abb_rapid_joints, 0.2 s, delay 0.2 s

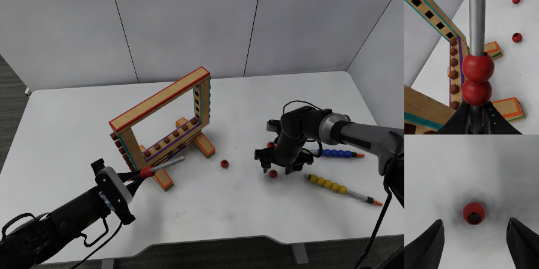R joints 20 106 -59 -2 49 30, 295 -206 47, 0 0 -100, -18 -98 0, 53. L joints -18 62 -14 50 -21 0, 241 148 166, 67 -56 -48, -73 -41 -54, 10. Camera -3 8 704, 54 -2 -84, -5 -100 -1
T_ROB_R: MoveAbsJ [19.5,105.5,-58.6,-1.6,48.7,30.1], vmax, fine, tool0;
T_ROB_R: g_MoveTo 52.9;
T_ROB_L: MoveAbsJ [-17.8,62.1,-13.7,49.7,-20.7,0.1], vmax, fine, tool0;
T_ROB_L: g_MoveTo 9.8;

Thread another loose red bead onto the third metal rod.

T_ROB_R: MoveAbsJ [19.4,110.1,-56.0,-1.9,41.6,30.6], vmax, fine, tool0;
T_ROB_R: g_MoveTo 53.3;
T_ROB_L: g_MoveTo 0.0;
